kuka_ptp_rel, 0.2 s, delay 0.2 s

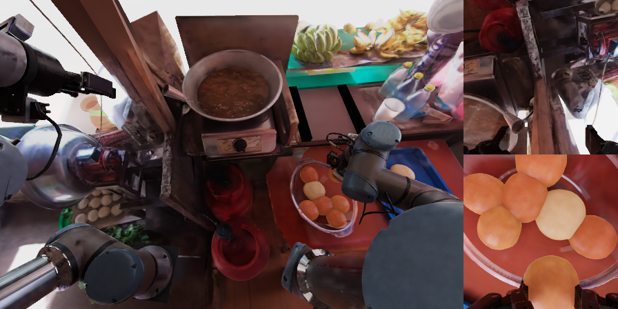R joints 68 -90 141 -148 -93 19, 397 -337 122, 9 -10 -99, 65 76 -2, 48. L joints 73 -127 111 -103 -81 -15, 374 371 513, 49 1 -87, -1 100 1, 87. Camera 73 2 843, 45 9 -89, 11 -99 -5

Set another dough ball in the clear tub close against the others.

R: PTP_REL {A1 1.09, A2 0.15, A3 0.11, A4 -0.43, A5 -0.42, A6 2.69}
R: GRIP(48.2)
L: GRIP(87.6)
